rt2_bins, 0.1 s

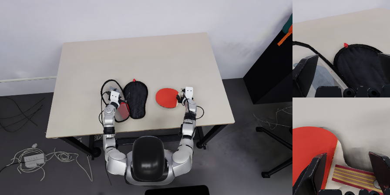R 459 -217 30, 75 14 -64, 2 -98 -19, 61. L 445 167 116, 92 -33 -20, -34 -94 -2, 85. Camera -102 -7 1072, 47 2 -88, 1 -100 -2

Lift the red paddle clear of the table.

0 121 130 128 130 131 134 75 128 128 128 128 128 128 0
